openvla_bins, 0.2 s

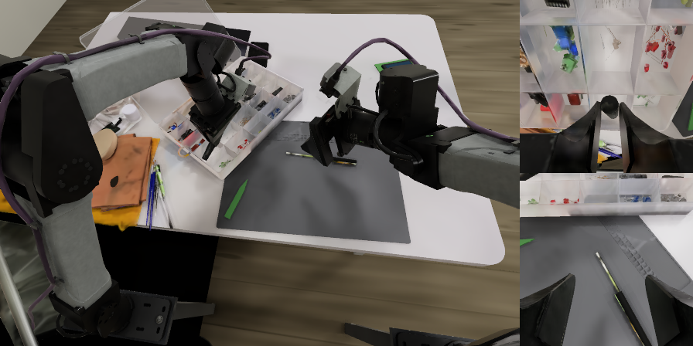R 121 -83 542, -64 -28 71, 65 -68 32, 75. L -113 -85 622, 14 36 92, 75 57 -34, 19. Camera 561, -7 -46 -88

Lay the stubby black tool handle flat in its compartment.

128 128 128 128 128 128 220 128 130 132 126 128 128 46
